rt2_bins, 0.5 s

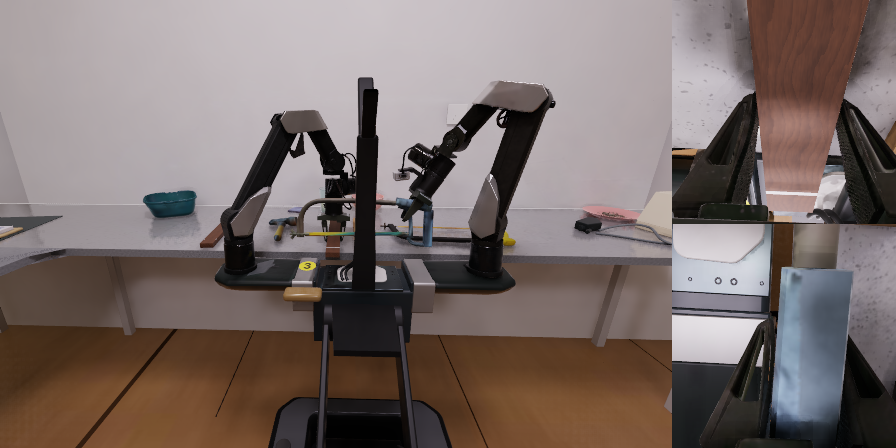R 96 -134 130, -2 53 -84, 100 2 -1, 25. L 183 81 26, -8 0 -100, 1 -100 0, 42. Camera -787 40 389, 95 3 -31, 4 -100 0

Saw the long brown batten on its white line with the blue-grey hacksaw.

0 127 127 118 124 128 127 255 125 124 121 128 128 128 255
